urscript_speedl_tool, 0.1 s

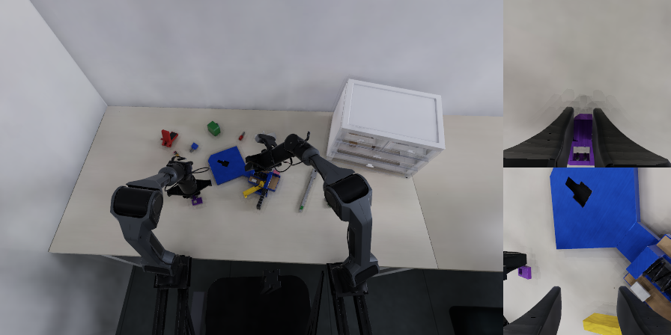R -7 883 453, -65 76 1, 74 63 21, 40. L -239 962 375, 0 100 0, 96 0 27, 13. Camera 992, -1 89 46, 100 1 0

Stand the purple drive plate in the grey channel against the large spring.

speedl(in_tool([0.022, -0.035, -0.024, 0.24, 0.08, 0.51]), a=5) # right
rq_move(136) # right
speedl(in_tool([0.040, 0.121, -0.030, -0.38, 0.37, 0.08]), a=5) # left
rq_move(255) # left
